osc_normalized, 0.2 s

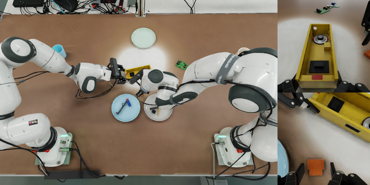R 306 3 27, 17 18 -97, 70 -72 -1, 56. L 429 100 19, 18 -78 -60, -98 -22 -1, 71. Camera -91 17 1055, 35 1 -94, 0 -100 -1

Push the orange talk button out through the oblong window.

[-0.002, 0.000, 0.000, 0.000, 0.000, 0.000, -0.26, 0.000, 0.000, 0.000, 0.000, 0.000, 0.000, 0.31]
